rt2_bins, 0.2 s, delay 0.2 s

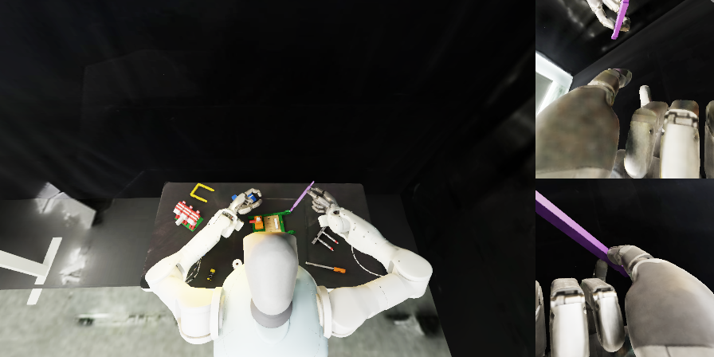R 530 -191 287, 45 88 15, -66 21 72, 8, tips -32 -88 197, -30 -100 197, -18 -76 102, 2 -77 94, 20 -85 82. L 518 32 237, 12 -99 -6, 97 13 -20, 21, tips -44 85 194, -44 113 194, -20 77 100, 0 79 94, 18 86 83. Camera -91 25 1366, 54 -2 -84, -2 -100 1

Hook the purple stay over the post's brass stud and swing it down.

0 126 142 124 165 157 112 255 128 128 128 128 128 128 128 128 128 128 128 128 128 128 128 128 128 128 128 128 128 193 128 128 128 128 128 128 128 128 128 128 128 128 128 128 128
